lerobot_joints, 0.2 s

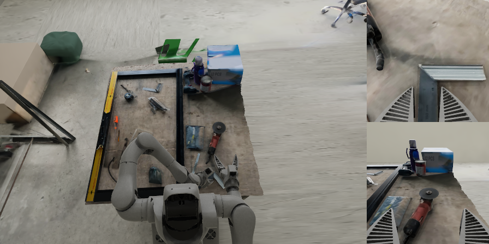R joints -128 4 9 -163 6 -16 5, 337 -274 212, 93 -3 -37, -3 -100 0, 119. L joints -37 2 131 -124 -119 -4 57, 258 -182 23, 28 -41 -87, -82 -57 0, 45. Camera -116 -16 1417, 51 0 -86, -4 -100 -2
{"right_j1.pos": -128.4, "right_j2.pos": 4.4, "right_j3.pos": 9.3, "right_j4.pos": -162.9, "right_j5.pos": 6.2, "right_j6.pos": -16.2, "right_j7.pos": 4.7, "right_grip.pos": 99, "left_j1.pos": -36.8, "left_j2.pos": 1.5, "left_j3.pos": 130.6, "left_j4.pos": -123.8, "left_j5.pos": -118.6, "left_j6.pos": -3.8, "left_j7.pos": 56.6, "left_grip.pos": 38}

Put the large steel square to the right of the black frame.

{"right_j1.pos": -128.4, "right_j2.pos": 4.4, "right_j3.pos": 9.3, "right_j4.pos": -162.9, "right_j5.pos": 6.2, "right_j6.pos": -16.2, "right_j7.pos": 4.7, "right_grip.pos": 99, "left_j1.pos": -37.0, "left_j2.pos": 1.6, "left_j3.pos": 130.7, "left_j4.pos": -124.1, "left_j5.pos": -118.8, "left_j6.pos": -4.1, "left_j7.pos": 56.7, "left_grip.pos": 40}
